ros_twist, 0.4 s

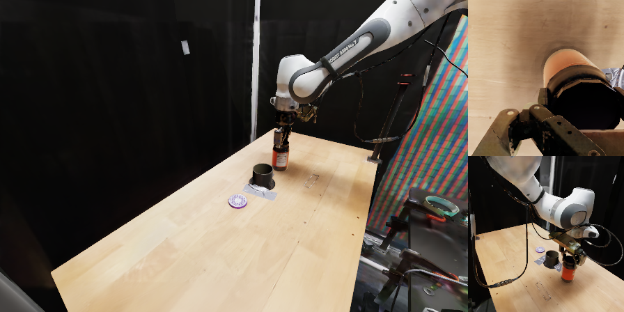R 668 -28 102, 0 0 -100, -14 99 0, 69. Camera 343 647 469, 58 -66 -49, -75 -66 -1

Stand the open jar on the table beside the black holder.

twist: {linear: {x: 0.000, y: 0.000, z: -0.001}, angular: {x: 0.01, y: 0.00, z: 0.00}}
gripper: {position: 0.088}
